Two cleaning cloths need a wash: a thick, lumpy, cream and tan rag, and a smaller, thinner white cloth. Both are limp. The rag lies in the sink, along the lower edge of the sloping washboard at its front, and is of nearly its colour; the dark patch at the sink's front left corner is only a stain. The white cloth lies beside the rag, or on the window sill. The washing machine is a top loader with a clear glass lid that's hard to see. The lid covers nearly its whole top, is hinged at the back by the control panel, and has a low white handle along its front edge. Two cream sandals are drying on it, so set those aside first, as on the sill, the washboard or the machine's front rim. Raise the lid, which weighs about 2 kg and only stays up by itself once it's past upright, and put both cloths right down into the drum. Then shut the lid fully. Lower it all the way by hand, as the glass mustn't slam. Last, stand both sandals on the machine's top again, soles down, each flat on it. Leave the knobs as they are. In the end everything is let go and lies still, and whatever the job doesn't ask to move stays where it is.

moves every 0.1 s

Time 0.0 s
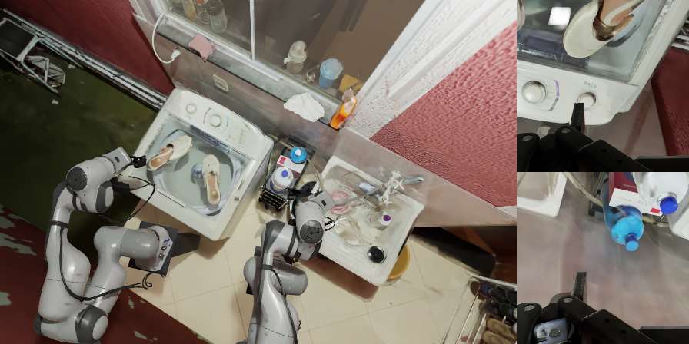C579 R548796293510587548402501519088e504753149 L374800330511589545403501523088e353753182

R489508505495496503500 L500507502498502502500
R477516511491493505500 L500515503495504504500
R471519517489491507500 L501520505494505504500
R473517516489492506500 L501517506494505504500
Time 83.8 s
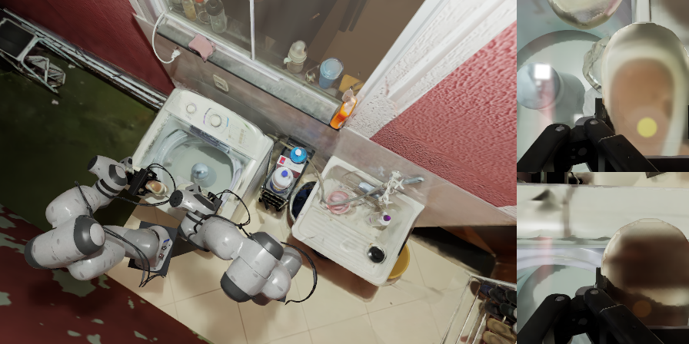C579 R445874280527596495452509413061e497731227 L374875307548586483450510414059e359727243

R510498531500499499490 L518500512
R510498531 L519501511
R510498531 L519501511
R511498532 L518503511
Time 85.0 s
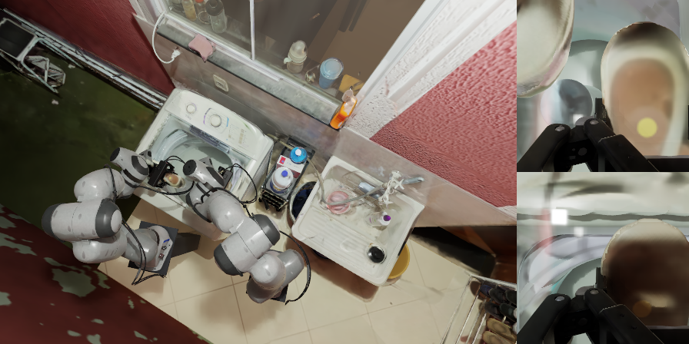C579 R456879310528596495452509413061e492738242 L392882317548586483451510414059e369729260

R500507501 L500507501
R500506502 L499505501
R500504502 L499504501
R500502502501499500527 L499502502500500501530
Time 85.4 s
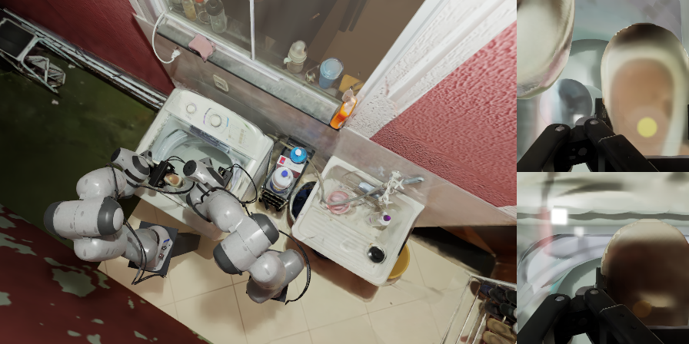C579 R456881310528596495453509412061e492739242 L392883317548586483451510414058e369729262

R500501501501499500527 L499501501500500501530
R500501501500500500527 L499501501500500501530
R500500500500500500521 L499501500500500501522
R499495500500500500512 L497496501500500500513
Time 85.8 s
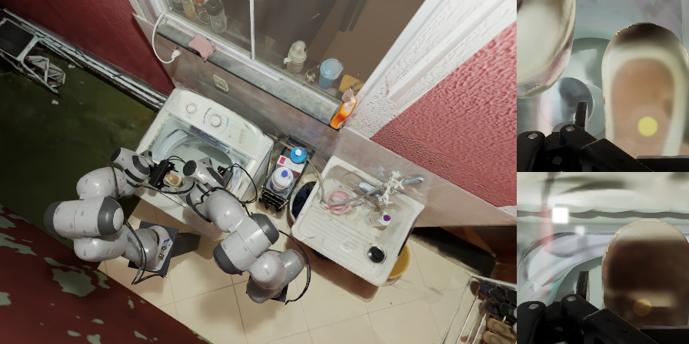C579 R456880311528596496453510412086e492738242 L392883317548586483451510414086e369729261

R498490500 L494491502500500500505
R493475500 L487477504
R490465500 L482467505
R487454501 L476457506
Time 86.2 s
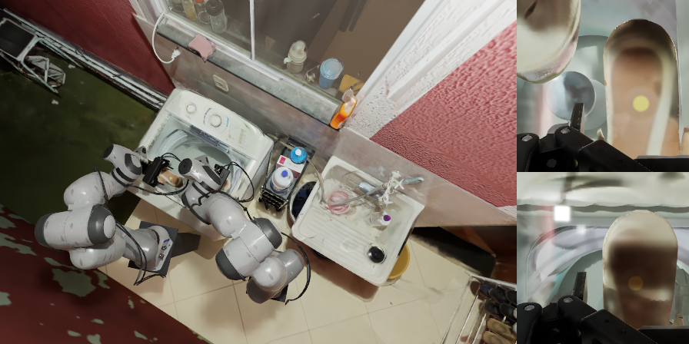C579 R452869311528596496453510412088e495736238 L387873320548586483451511414088e364727252

R486450501 L474454507
R485448501 L473453508
R485449500 L473453507
R492472500 L484473503
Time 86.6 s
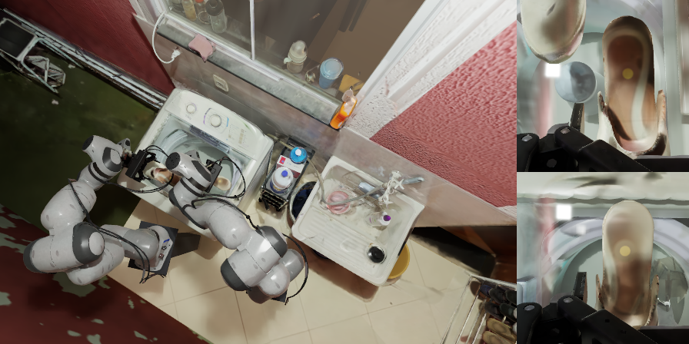C579 R447849312528596496453510412088e498732232 L376854323548586483451511413088e358727238

R498493500 L495492500
R501507500 L503506498
R500503501 L501503501
R500498500
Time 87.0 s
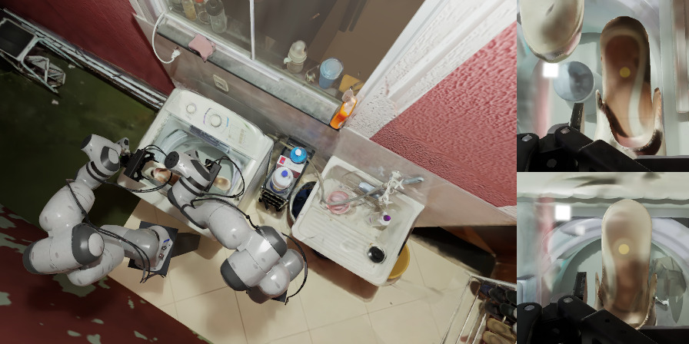C579 R446849312528596496453510412088e498732232 L376854323548586483451510414088e358727238

hold
hold
hold
hold
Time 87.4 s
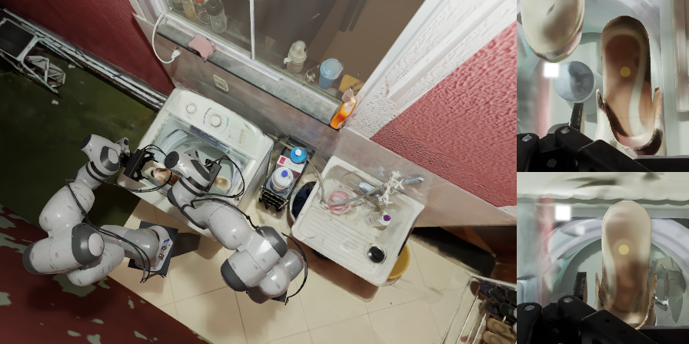C579 R447848312528596496453510412088e498732232 L376854323548586483451510414088e358727237

hold
hold
hold
hold
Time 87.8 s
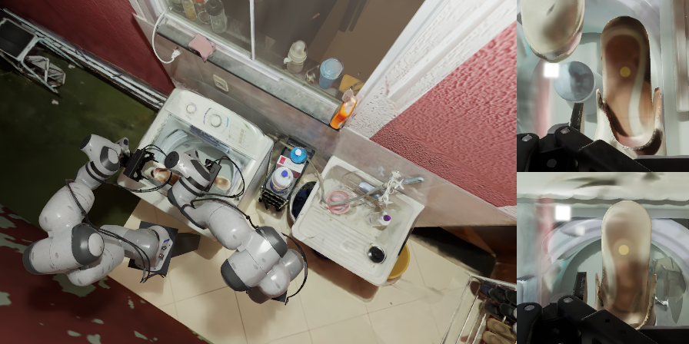C579 R447849312528596496453510412088e498732232 L376854323548586483451510414088e358727237

hold
hold
hold
hold
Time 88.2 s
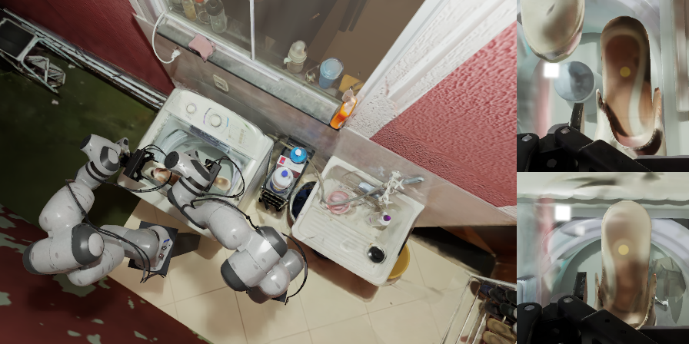C579 R446849312528596496453510412088e498732232 L376854323548586483451510414088e358727237

done
